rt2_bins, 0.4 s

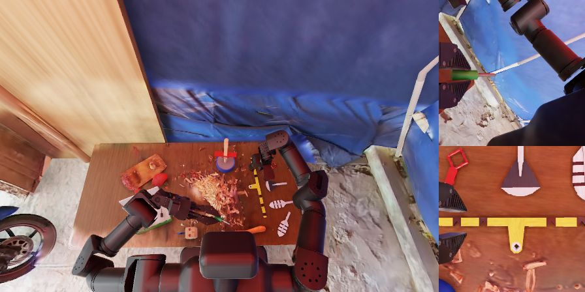R 518 -190 59, 5 1 -100, -13 99 0, 31. L 215 29 309, -22 -93 -29, -87 32 -38, 15. Camera 64 8 1268, 45 1 -90, -1 -100 -1

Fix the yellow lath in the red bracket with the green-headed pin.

0 126 128 121 128 128 128 181 128 128 128 128 128 128 255
